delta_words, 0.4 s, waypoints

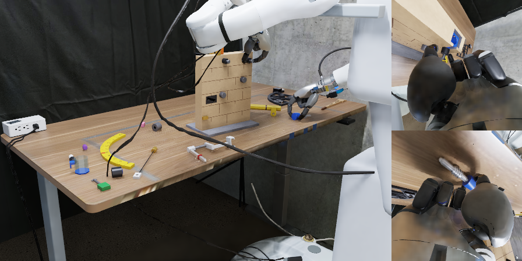R 424 480 1599, -11 99 -7, 54 0 -84, 28, tips -79 -145 223, -78 -182 224, -38 -138 130, -17 -140 127, 0 -149 119. L 205 236 1545, -43 64 63, 82 0 57, 36, tips -57 147 220, -57 194 221, -22 149 125, -2 151 121, 15 158 110. Camera 496, 0 32 95, 100 0 0

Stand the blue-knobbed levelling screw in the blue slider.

R left 2 up 40 away 1 tipaway 0 close 28i500499500 L right 10 up 26 near 26 tipaway 0 open 3i500500500l500500500
